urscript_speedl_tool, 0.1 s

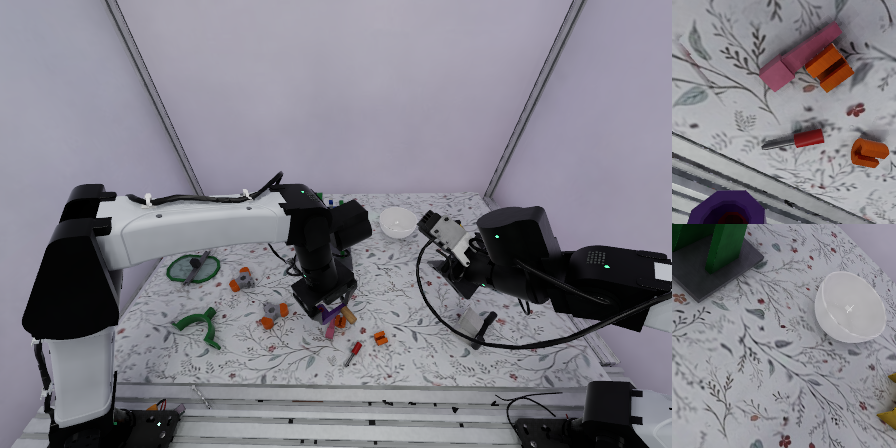R 201 394 334, -32 59 74, 68 -40 61, 41. L -19 465 260, 15 98 -12, 79 -5 61, 59. Camera 598, -1 67 74, 100 2 0

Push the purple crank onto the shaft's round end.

speedl(in_tool([0.037, -0.042, 0.021, -0.10, 0.28, -0.36]), a=5) # right
rq_move(142) # right
speedl(in_tool([0.109, -0.007, -0.080, -0.25, 0.06, -0.37]), a=5) # left
rq_move(206) # left
